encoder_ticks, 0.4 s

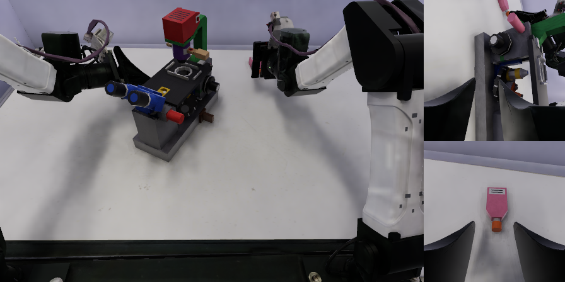R joints 9 128 72 41 1 -1, 590 -219 54, 96 13 -26, 14 -99 2, 62. L joints -6 117 59 35 47 -40, 454 119 82, 56 -79 -27, -32 -50 80, 37. Camera -85 -25 483, 64 -4 -76, -3 -100 3
2149,3507,2868,2516,2059,2040,62,1977,3377,2717,2451,2577,1595,37

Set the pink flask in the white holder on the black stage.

2146,3535,2898,2512,2057,2041,62,1977,3377,2717,2451,2578,1595,38
